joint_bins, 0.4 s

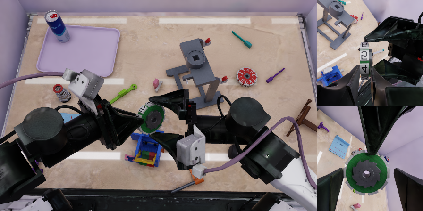R joints 45 62 57 1 -44 -52, 192 14 347, 4 100 -5, 67 1 74, 85. L joints -50 55 72 -32 2 -31, 189 56 366, 61 -74 -27, -56 -65 51, 16. Camera 1 -10 907, 37 3 -93, 2 -100 -2

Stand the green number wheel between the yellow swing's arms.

118 120 122 116 113 126 255 128 128 128 128 128 128 0
